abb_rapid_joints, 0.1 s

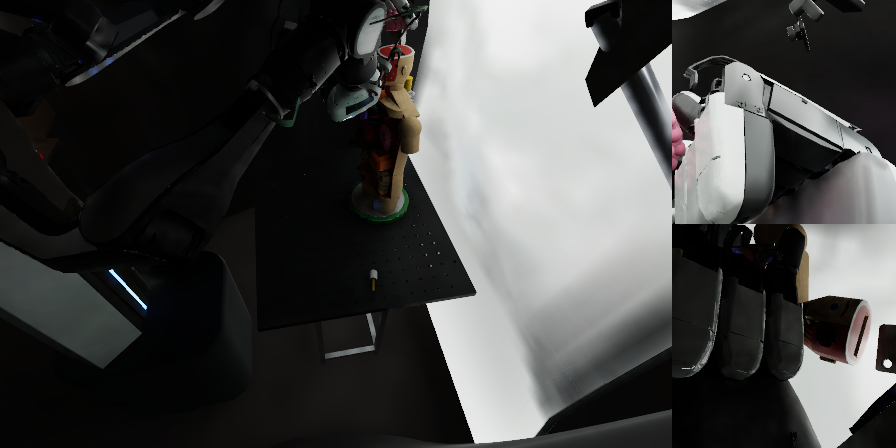R joints 24 -84 91 9 -79 54, 497 29 382, 56 81 19, -17 -11 98, 85, tips 45 137 77, 52 25 83, 28 80 14, 41 79 -2, 54 79 -14. L joints -33 -98 127 134 -70 -25, 590 10 428, 1 -21 -98, 15 -97 21, 46, tips 38 -110 76, 38 -38 78, 23 -73 15, 37 -72 0, 52 -72 -12. Camera 352 -564 630, 14 64 -76, 97 -23 -2
T_ROB_R: MoveAbsJ [24.4,-83.5,91.3,9.3,-79.3,53.7], vmax, fine, tool0;
T_ROB_R: g_MoveTo 85.4;
T_ROB_R: Set_thumb [44.6,136.8,76.7];
T_ROB_R: Set_index [51.9,24.6,83.4];
T_ROB_R: Set_middle [27.6,80.0,14.3];
T_ROB_R: Set_ring [40.7,78.9,-1.8];
T_ROB_R: Set_little [54.1,78.8,-14.1];
T_ROB_L: MoveAbsJ [-33.0,-98.3,127.1,133.8,-69.5,-24.6], vmax, fine, tool0;
T_ROB_L: g_MoveTo 45.7;
T_ROB_L: Set_thumb [37.9,-110.0,75.6];
T_ROB_L: Set_index [38.3,-37.6,78.3];
T_ROB_L: Set_middle [23.3,-72.7,15.0];
T_ROB_L: Set_ring [37.4,-72.3,0.4];
T_ROB_L: Set_little [52.5,-72.2,-12.1];

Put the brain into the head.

T_ROB_R: g_MoveTo 84.1;
T_ROB_R: Set_thumb [44.6,136.7,76.8];
T_ROB_R: Set_index [51.9,24.8,83.4];
T_ROB_L: MoveAbsJ [-32.3,-98.2,127.6,132.7,-69.8,-24.0], vmax, fine, tool0;
T_ROB_L: g_MoveTo 28.3;
T_ROB_L: Set_thumb [37.9,-110.1,75.6];
T_ROB_L: Set_index [38.3,-37.5,78.3];
